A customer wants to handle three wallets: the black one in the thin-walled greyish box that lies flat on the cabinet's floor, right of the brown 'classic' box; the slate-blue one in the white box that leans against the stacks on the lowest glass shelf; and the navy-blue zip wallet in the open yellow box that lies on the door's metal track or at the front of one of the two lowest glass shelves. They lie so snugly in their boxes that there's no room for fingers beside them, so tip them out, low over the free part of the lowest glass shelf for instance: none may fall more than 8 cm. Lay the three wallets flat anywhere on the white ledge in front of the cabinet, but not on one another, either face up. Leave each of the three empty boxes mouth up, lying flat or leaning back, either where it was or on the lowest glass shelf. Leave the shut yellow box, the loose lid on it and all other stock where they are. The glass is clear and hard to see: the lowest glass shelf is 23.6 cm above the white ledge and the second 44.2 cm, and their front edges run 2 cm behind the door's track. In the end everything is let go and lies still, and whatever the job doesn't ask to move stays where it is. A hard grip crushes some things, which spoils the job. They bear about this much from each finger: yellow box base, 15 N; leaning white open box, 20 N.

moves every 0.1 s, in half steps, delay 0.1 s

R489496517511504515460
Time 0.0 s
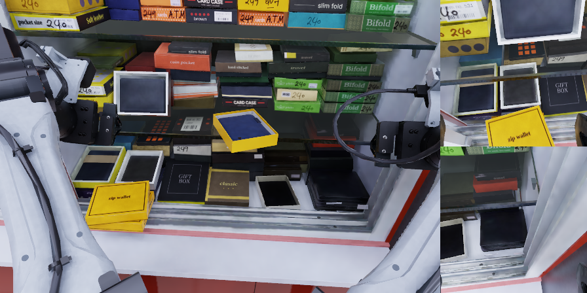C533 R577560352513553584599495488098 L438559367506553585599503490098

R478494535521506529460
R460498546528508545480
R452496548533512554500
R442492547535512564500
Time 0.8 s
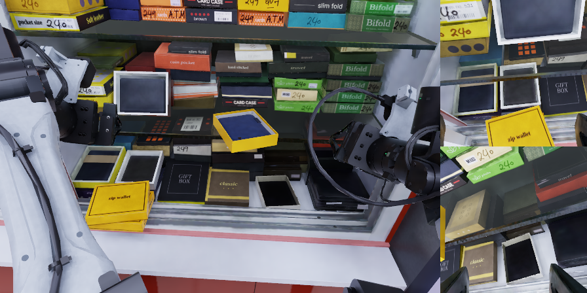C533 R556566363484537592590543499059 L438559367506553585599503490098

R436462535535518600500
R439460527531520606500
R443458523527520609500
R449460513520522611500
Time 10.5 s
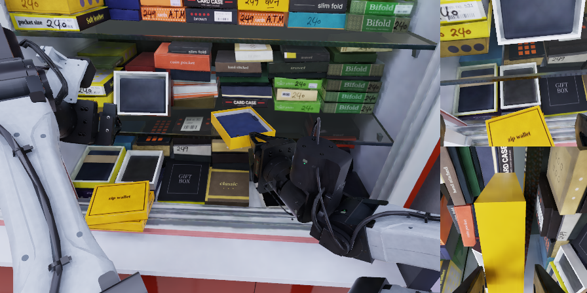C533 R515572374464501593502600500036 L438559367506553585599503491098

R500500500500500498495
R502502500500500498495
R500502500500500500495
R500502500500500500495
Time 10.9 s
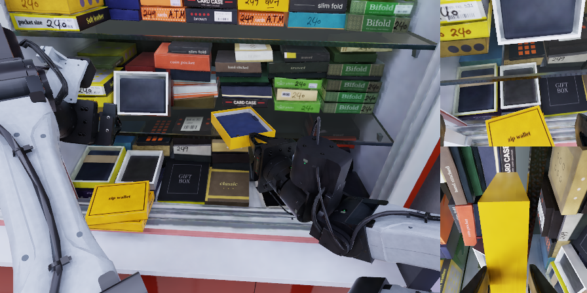C533 R515572374464500593502600501028 L438559367506553585599503491098

R500502500500500500495
hold
hold
R500502500500500500508
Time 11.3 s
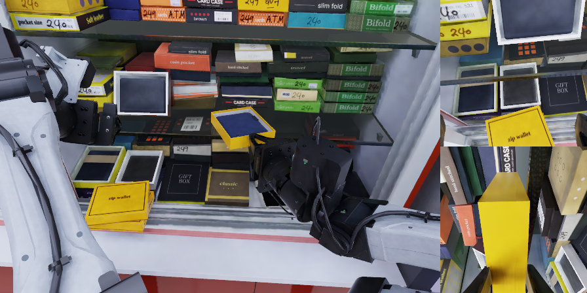C533 R515572374464500593502600501026 L438559367506553585599503491098

hold
hold
R500490496502500500500
R502478494506502500500
R502464490508500502500
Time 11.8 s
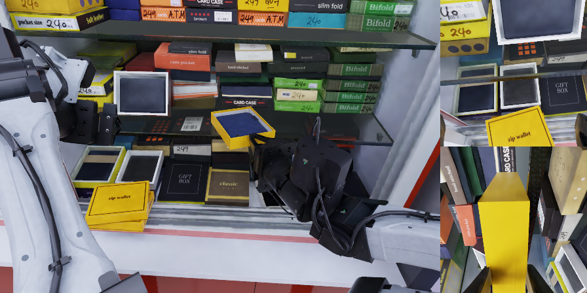C533 R515572374464500593502600501026 L438559367506553585600503491098

R503448488510500504500
R502450490510500506500
R500458492508502506500
R502476496504502504500
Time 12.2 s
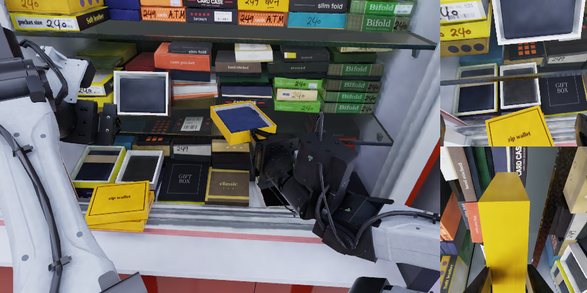C533 R515568373463497593502600504026 L438559367506553585600503491098

R502482496
R504480498
R504480498
R504480498
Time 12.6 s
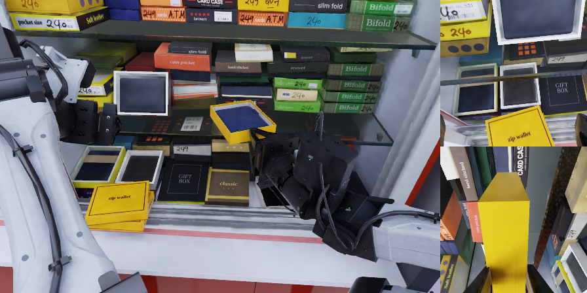C533 R515568373463497593502600504026 L438559367506553585600503491098

R502486498
R502494498
hold
R500508500
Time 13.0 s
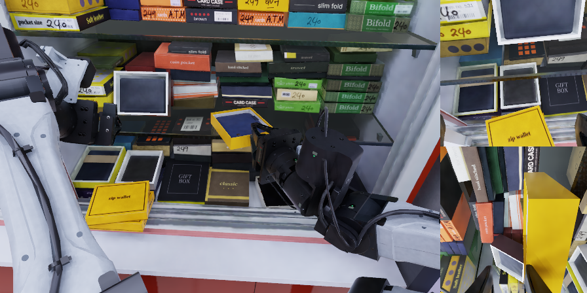C533 R516565373464494593500600506024 L438559367506553585600503491098

R498508502
R498508502
R498508502
R498508502
R498508502
R500506500
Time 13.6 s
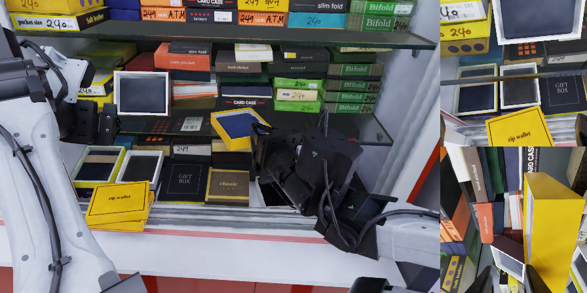C533 R515565373464495593500600506024 L438559367506553585600503491098

R500506500
R500504500
R502514492496500498500
R507524482494500496500
R509534478492500496521
R513546481490500496521
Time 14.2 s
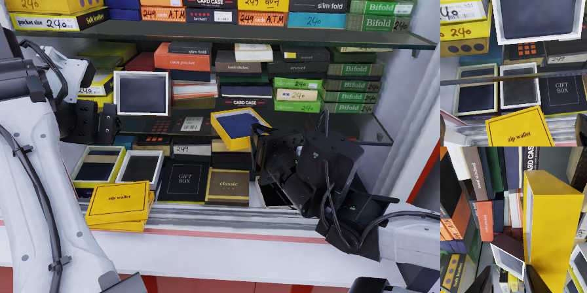C533 R515565371463494593499600506029 L438559367506553585600503491098

R513554489490500496511
R508556492488498495500
R502536506494498500500
R495514516498498504500
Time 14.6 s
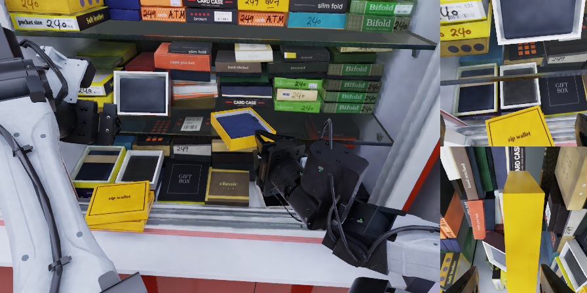C533 R517570369463497593501600503045 L438559367506553585600503491098

R491504524
R487504525
R487504521498498502500
R489502517498498500500
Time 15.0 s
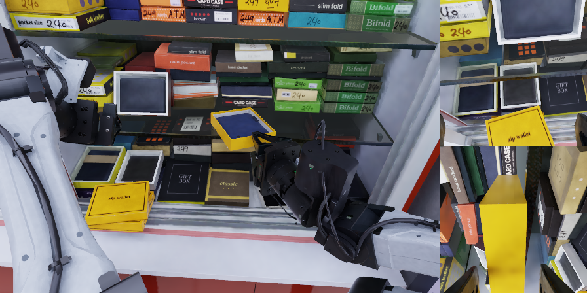C533 R516573373463500593502600501045 L438559367506553585600503491098

R492494510500498502495
R496490506502498504495
R498492504500498504495
R498494502500498502495
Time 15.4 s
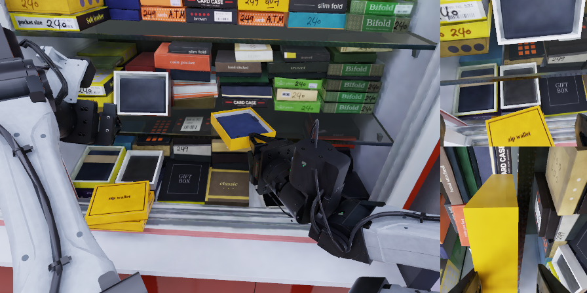C533 R515574375463501593503600500040 L438559367506553585600503491098

R498496502500498502495
R498498502498498502495
R498500502498498500495
R500500502498500500495
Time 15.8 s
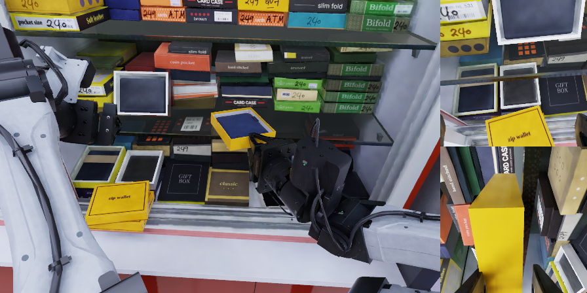C533 R515573375463500593502600501033 L438559367506553585600503491098

R500502500498500500495
R500504500498500500495
R500506500498500498495
R500508500
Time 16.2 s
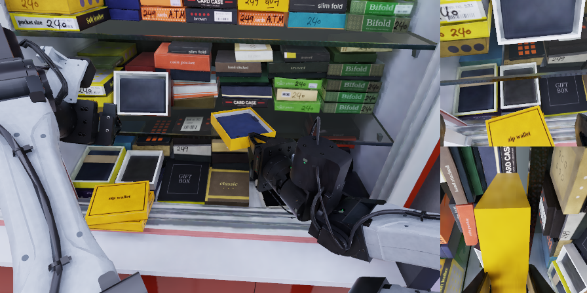C533 R515572375463499593501600501027 L438559367506553585600503491098

R500508500
R500506500
R500506500
R500506500
R500506500
R500506500
R500506500
R500506500
R500506500
R500506500
R500506500
R500506500
R500506500
R500506500
R500506500
R500506500498500498495
R500506500498500498507
R500504500
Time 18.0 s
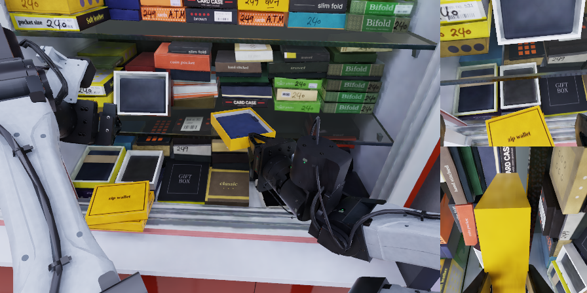C533 R515572375463500593501600501026 L438559367506553585600503491098

R500502498500500498500
R500496498502500500500
R500492498
R502488496506500500500
R502484496506500502500
R502484496506500502500
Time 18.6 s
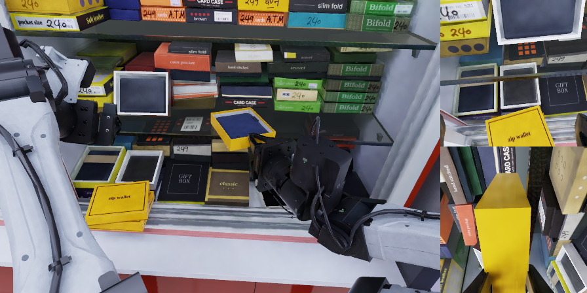C533 R515572375463500593501600501026 L438559367506553585600503491098

R502484496506500502500
R502484496506500502500
R502484498506500502500
R502484498506500502500
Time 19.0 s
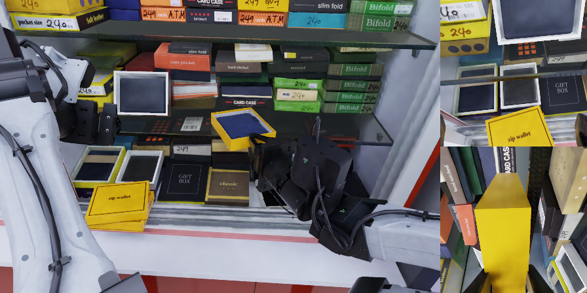C533 R515572375462500593502600501026 L438559367506553585600503491098

R500484498508500502500
R500484498506500502500
R502484498506500504500
R502484498506500504500
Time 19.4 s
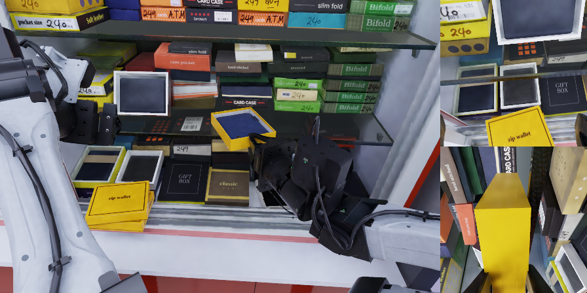C533 R515572375462500593502600501026 L438559367506553585600503491098

R502486498506500504500
R502486498506500506500
R502486498504502506500
R500486498504500506500
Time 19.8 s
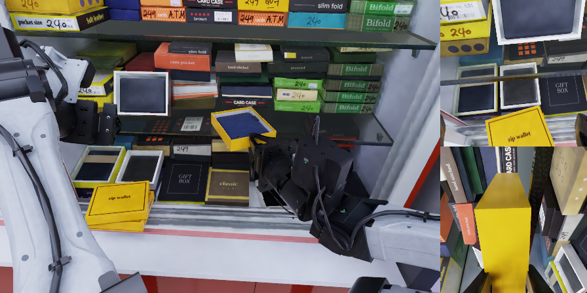C533 R515572375462500593503600502026 L438559367506553585600503491098

R500486500504500506500
R500486500504500506500
R500486500504500506500
R500490500
R500492500
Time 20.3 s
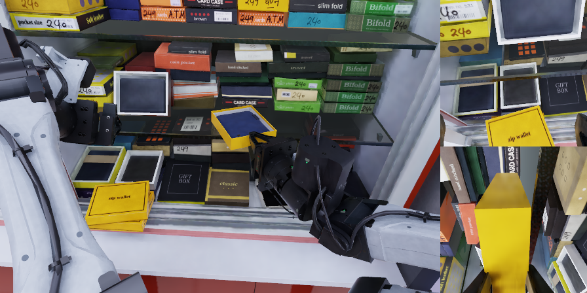C533 R515571375462498593502600503026 L438559367506553585600503491098

hold
hold
hold
hold
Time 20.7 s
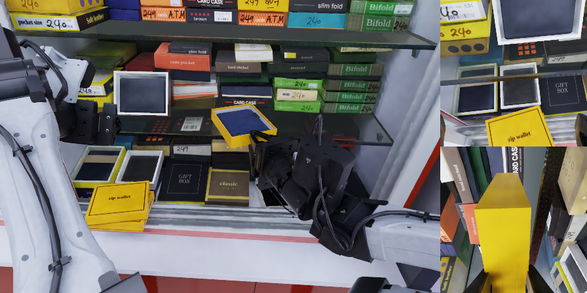C533 R515570375462497593501600504026 L438559367506553585600503491098

R499498490498500496500
R497496482496500492500
R488496465495492484500
R484498457495486476500
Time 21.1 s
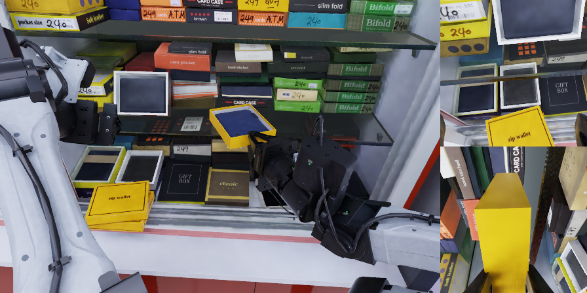C533 R514570372460497592501600503026 L438559367506553585600503491098

R471500440496468464500
R458504428494452454500
R454510420493438444500
R454518416489430437500
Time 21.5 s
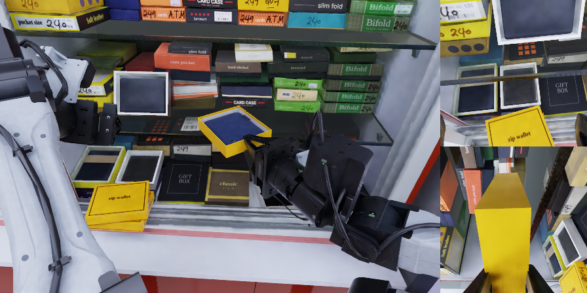C533 R511567363447502585511599504026 L438559367506553585600503491098

R466532414487428433500
R480544413483428431500
R500558414479432431500
R512570413475434431500
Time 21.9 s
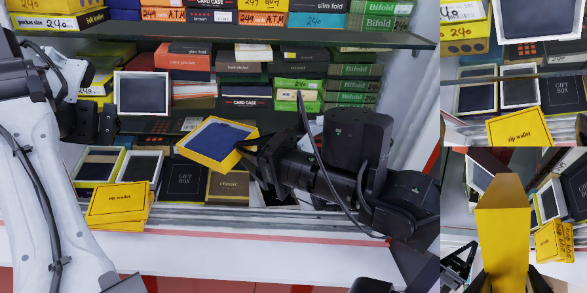C533 R507565353427521564534593509026 L438559367506553585600503491098

R532584418467440430500
R548590418461446432500
R574592424455456434500
R590592424453464436500
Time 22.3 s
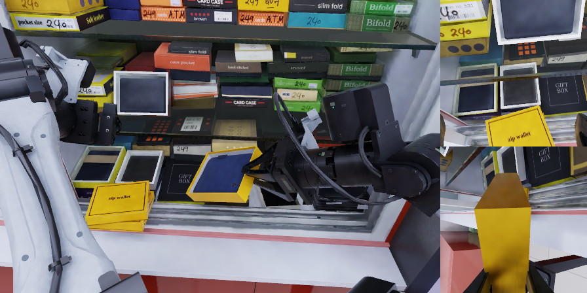C533 R513573346427552544561579507026 L438559367506553585600503491098

R608590429449472435500
R618588430449474433500
R635582441449476429500
R647576451454476426500
